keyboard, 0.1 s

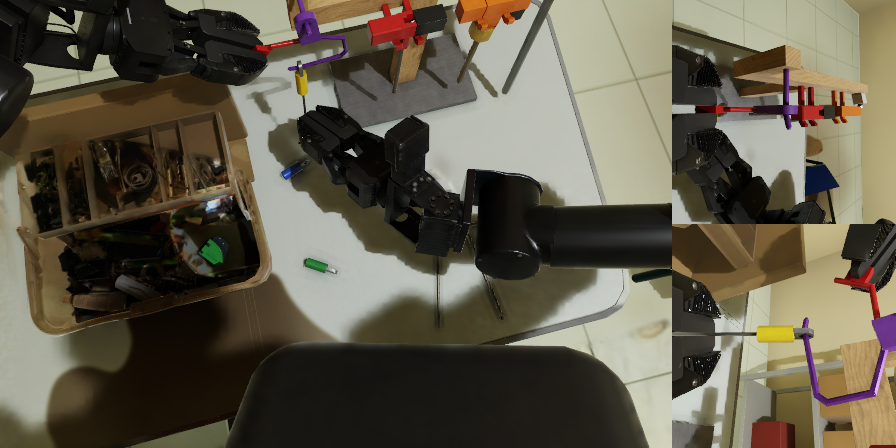R -36 691 322, -67 25 70, 75 20 64, 3. L -100 548 345, 78 58 22, 25 3 -97, 7. Camera 780, 0 97 23, 100 0 0

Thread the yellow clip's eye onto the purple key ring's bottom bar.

R> d2 w1 x3 L> x7
